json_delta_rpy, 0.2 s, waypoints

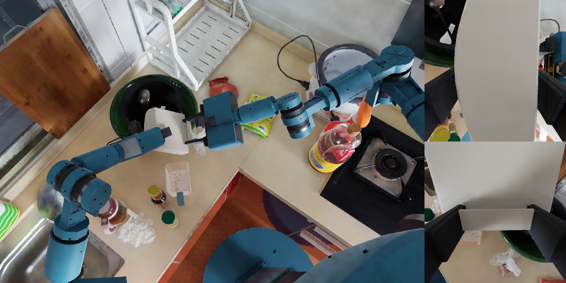R 540 -9 282, 46 70 -55, 88 -45 15, 60. L 558 78 330, 23 -68 -70, -43 -72 55, 62. Camera 207 139 1074, 32 -22 -92, -56 -83 0

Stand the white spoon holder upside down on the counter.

{"right": {"rotation": {"roll": 0.0, "pitch": 0.1, "yaw": 0.0}, "grip": 0.73}, "left": {"grip": 0.73}}
